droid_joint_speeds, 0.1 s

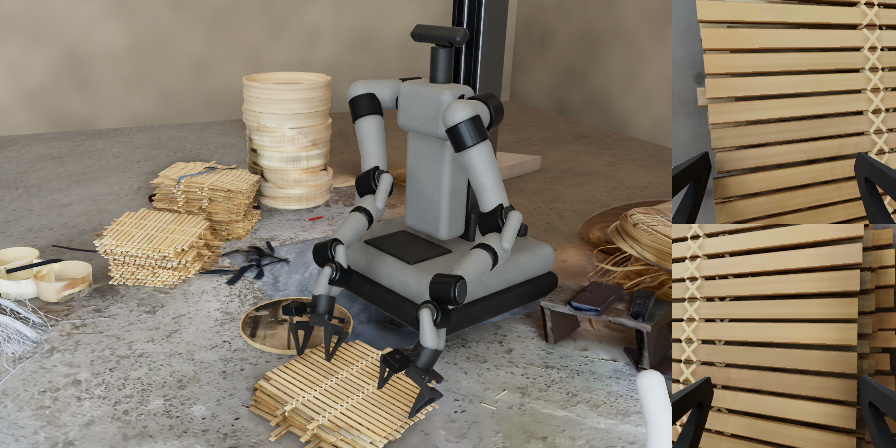R joints 2 -33 -13 -58 -5 45 12, 541 154 83, 43 30 -85, 20 -95 -24, 90. L joints 2 30 15 -87 20 57 -27, 501 398 79, 48 -18 -86, 7 -97 24, 90. Torso joints 11. Base. Camera 1320 1307 908, -55 -76 -34, -81 59 0

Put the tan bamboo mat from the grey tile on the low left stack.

[-0.01, -0.04, -0.04, -0.03, 0.08, 0.01, -0.22, 0.01, -0.06, -0.04, -0.14, 0.08, 0.04, -0.16, -0.30, 0.01, 0.000, 0.000, 0.000, 0.00]
